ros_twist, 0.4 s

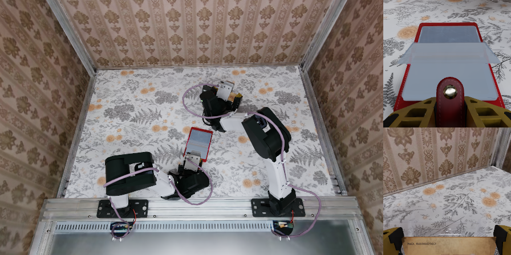R 482 -144 119, 84 -50 -20, -51 -86 2, 84. L 201 18 18, 88 -20 -42, -24 -97 -3, 21. Camera -166 -1 954, 49 3 -87, 0 -100 -3

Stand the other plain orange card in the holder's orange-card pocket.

right_twist: {linear: {x: 0.002, y: -0.003, z: -0.001}, angular: {x: 0.00, y: 0.00, z: 0.00}}
right_gripper: {position: 0.078}
left_twist: {linear: {x: 0.000, y: 0.000, z: 0.000}, angular: {x: 0.00, y: 0.00, z: 0.00}}
left_gripper: {position: 0.000}
